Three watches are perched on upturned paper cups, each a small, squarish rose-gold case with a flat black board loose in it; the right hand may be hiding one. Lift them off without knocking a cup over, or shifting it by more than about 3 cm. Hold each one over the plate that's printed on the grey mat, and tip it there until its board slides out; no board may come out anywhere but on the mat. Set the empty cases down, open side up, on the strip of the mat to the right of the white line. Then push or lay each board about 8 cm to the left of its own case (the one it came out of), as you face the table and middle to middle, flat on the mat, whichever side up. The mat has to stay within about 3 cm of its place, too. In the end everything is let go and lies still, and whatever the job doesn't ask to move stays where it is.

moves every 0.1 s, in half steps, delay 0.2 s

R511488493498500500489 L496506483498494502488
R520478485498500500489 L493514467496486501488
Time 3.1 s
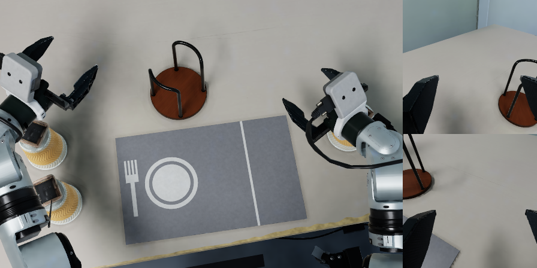C571 R546709340444535575579498561082e572699260 L456687345557512582582499443082e451683263

R541462469496502499493 L492510442495474503493
R554454459494502499500 L490500430497466504500
R575462444490504499500 L489502418493456505500
R586472435490504499500 L486502413491448505500
R579492441492504499500 L484508413489444505500
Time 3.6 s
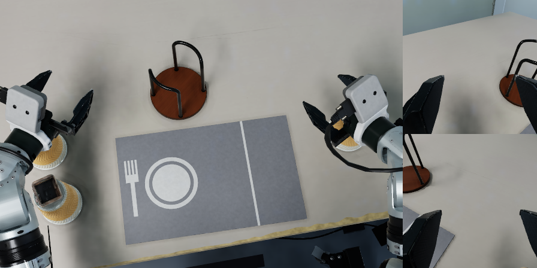C571 R558703332446541574581499559072e578696255 L453695331534522591594498465071e451696250

R570504451496502499500 L478514412487442504500
R551512465498502502500 L476520412485442504500
R544514474 L474526410481442503500
R531510484 L475532406480442501500
R524508489500502498500 L474538401478440501500
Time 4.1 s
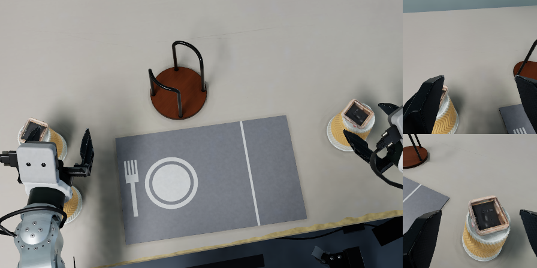C571 R569706322447545572581502558072e584694247 L450698314498531595600498503071e457706239

R515504494 L473538405480446499500
R510502497 L474536411482452499500
R510500499 L494524430488474498500
R510500499 L502514446494480497500
R508500499 L503508462498488498500
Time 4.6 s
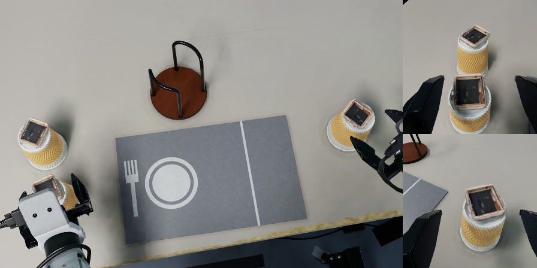C571 R570707321447544572581502559072e584695245 L444706294461544581590501543071e464710231

R508498499 L506506475501494496500e475488446
R508498499 L508502489
R508498499 L507500495
R508498499 L507502497
R508498499 L505504495
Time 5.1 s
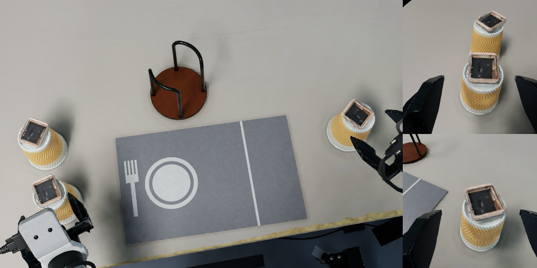C571 R571707321447544572581502559072e584695245 L444706290458544580588499547071e462709224

R506500499 L505504495
R504502499 L503504494
R504502499 L503504494
L503504494
L503504494
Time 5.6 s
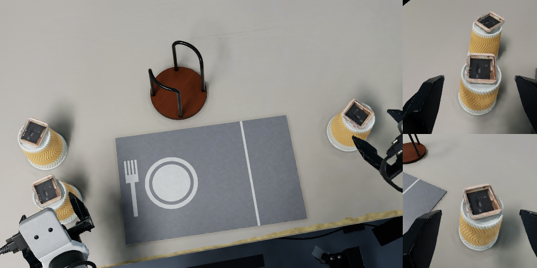C571 R571706321447544573581501558072e584694245 L444706290458544580588499547071e462709223

L503504494
L503502496
hold
hold
hold
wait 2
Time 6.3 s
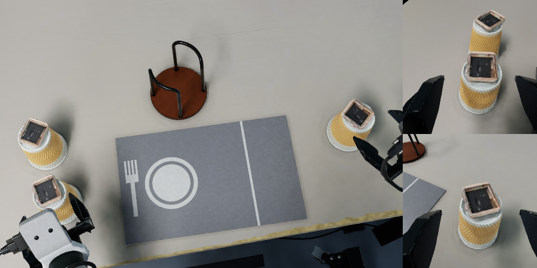C571 R572707321448545573581501558072e584694245 L444707290458545579588499547071e462709223

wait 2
L502496500
L502496500
L498500512502502502500
L495502523502504502500
L485510532500506502500
L481524538496506499500e467484501
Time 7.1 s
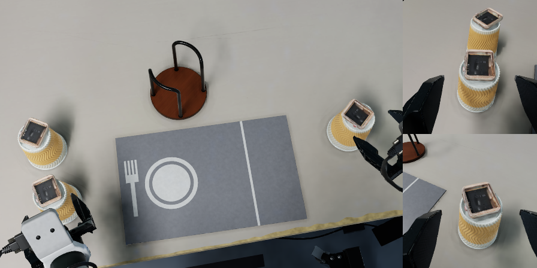C571 R572707321448545573581501558071e584694245 L445706291460543581590500544071e461708223

L479532531494502497500e472486498
L482532524
L486528512497496495500
L485524506496496499500
L486518502496494499500
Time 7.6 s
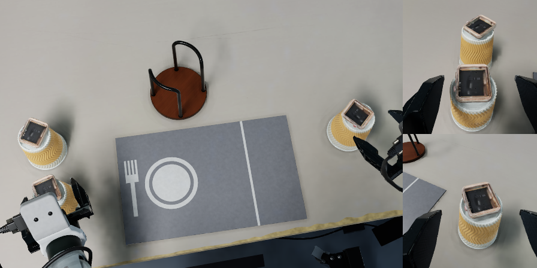C571 R572707321448545573581501558071e584694245 L444709297464543583592499540071e457706224

L486514500496494499500
L486512498494494499500
L488512500496496499500
L488512498494496499500
L488512498496496497500
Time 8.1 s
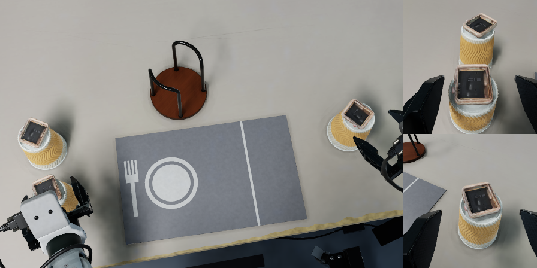C571 R572707321448545573581501558071e584694245 L443710298464543583592500540071e457706223

L488512498496496499500
L488512498496496499500
L488512498496494499500
L488512498494496499500
L486512498494496499500
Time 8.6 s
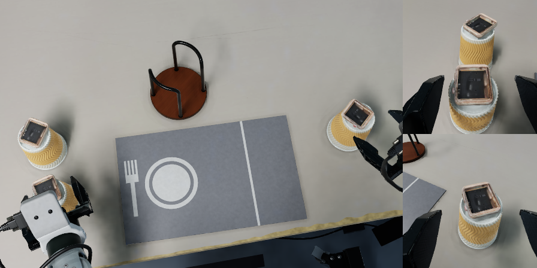C571 R572707321448545573581501558071e584694245 L444710298464543583592499540071e457706223

L488512498496496499500
L488512498496494497500
L488510498496494497500
L488512498496496499500
L490512499496496499500
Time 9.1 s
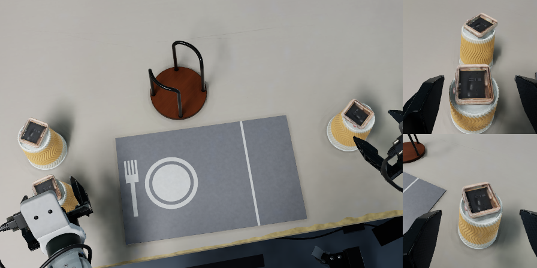C571 R572707321448545573581501558071e584694245 L443710298464543583592499540071e457706223

L488510498
L488512498496496499500
L488510498496496499500
L488510498496496499500
L488510498494494499500
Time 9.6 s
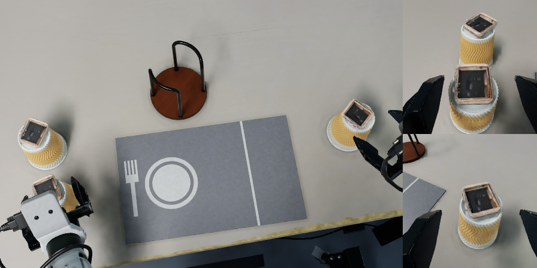C571 R572707321448545573581501558071e584694245 L444710298464543583592499540071e457706223

L488512498494496499500
L488512498496496497500
L490512499
L488510498496494497500
L488512498496494499500
